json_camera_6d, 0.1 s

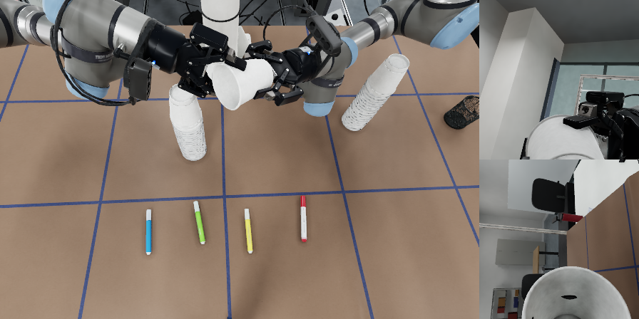R -5 -148 490, 91 35 22, -35 37 86, 80. L 14 -153 496, -79 36 -49, -50 -85 18, 71. Camera 825, 5 -41 -91
{"right": {"position": [-0.005, -0.148, 0.490], "rotation": [-0.216, 0.861, -0.461, -0.349, 0.373, 0.860], "gripper": 0.080}, "left": {"position": [0.014, -0.153, 0.496], "rotation": [0.351, -0.381, -0.855, -0.495, -0.851, 0.176], "gripper": 0.071}}

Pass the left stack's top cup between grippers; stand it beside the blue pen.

{"right": {"position": [-0.004, -0.146, 0.489], "rotation": [-0.217, 0.860, -0.461, -0.350, 0.373, 0.860], "gripper": 0.080}, "left": {"position": [0.013, -0.153, 0.496], "rotation": [0.352, -0.380, -0.855, -0.494, -0.852, 0.175], "gripper": 0.072}}
